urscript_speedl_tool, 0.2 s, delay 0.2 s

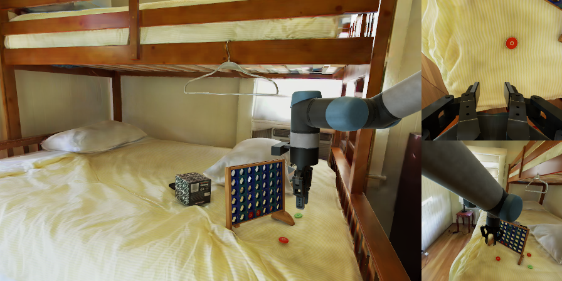R 269 293 667, 5 100 -5, 55 1 84, 36. Camera 484, 1 19 98, 100 -3 0

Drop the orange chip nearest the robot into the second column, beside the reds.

speedl(in_tool([0.047, 0.066, 0.105, -0.02, 0.03, -0.52]), a=5)
rq_move(147)
